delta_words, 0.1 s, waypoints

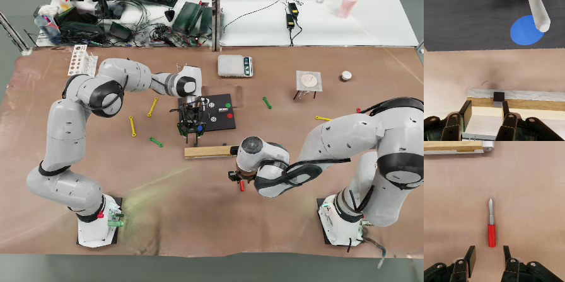R 134 1200 413, 0 100 0, 100 0 6, 41. L -101 1239 629, -1 73 -68, 100 5 4, 44. Camera 1286, 0 89 45, 100 0 0

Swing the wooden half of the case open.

R down 1 tipnear 1 close 1 L right 16 down 10 near 3 tipnear 2 ccw 1 tipright 3 open 1
